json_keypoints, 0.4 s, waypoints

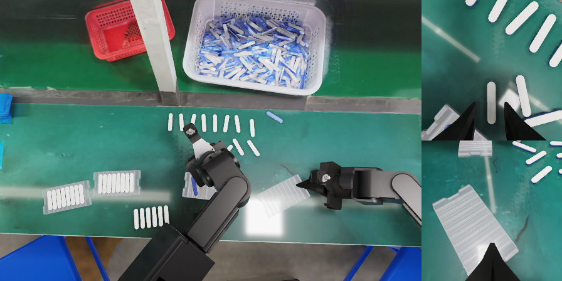R 464 -175 30, 19 72 -67, 97 -25 0, 0. L 557 61 27, 36 20 -91, 48 -88 0, 29. Camera 354 59 896, 28 -3 -96, -10 -99 0
{"right": {"points": [441.8, -260.7, 110.9, 454.7, -172.3, 30.2, 474.1, -177.3, 30.2]}, "left": {"points": [513.4, 37.0, 136.2, 568.5, 39.4, 26.8, 545.1, 82.6, 27.0]}}

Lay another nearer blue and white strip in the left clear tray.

{"right": {"points": [441.8, -260.7, 110.8, 454.7, -172.4, 30.1, 474.0, -177.4, 30.1]}, "left": {"points": [516.0, 34.0, 129.1, 571.2, 36.6, 19.7, 547.4, 80.2, 20.1]}}
